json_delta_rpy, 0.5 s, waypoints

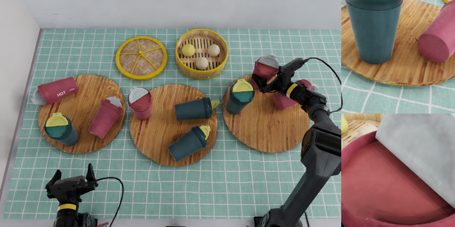R 553 -334 105, 79 51 -35, 54 -84 -2, 77. L 164 332 105, 91 15 -40, 19 -98 7, 100. Camera 6 1 969, 39 2 -92, 2 -100 -1

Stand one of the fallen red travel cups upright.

{"right": {"position": {"x": 2.9, "y": 1.8, "z": 9.9}, "rotation": {"roll": 0.5, "pitch": -1.5, "yaw": 0.0}, "grip": 0.66}, "left": {"position": {"x": 0.0, "y": 0.0, "z": 0.1}}}
